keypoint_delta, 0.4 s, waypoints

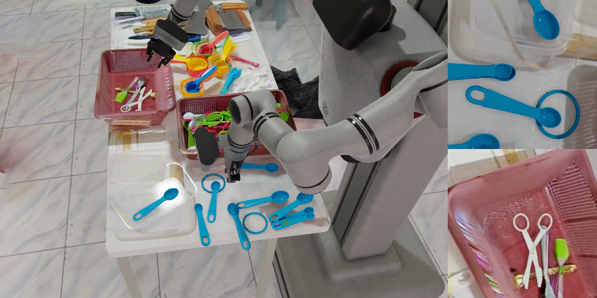R -211 806 1087, -46 88 10, -85 -47 25, 31. L 23 889 693, -10 97 22, -20 -24 95, 21. Camera 963, 1 75 66, 100 -1 0

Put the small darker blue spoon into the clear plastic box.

R500500500496498501504502499 L595491510578480533552491545
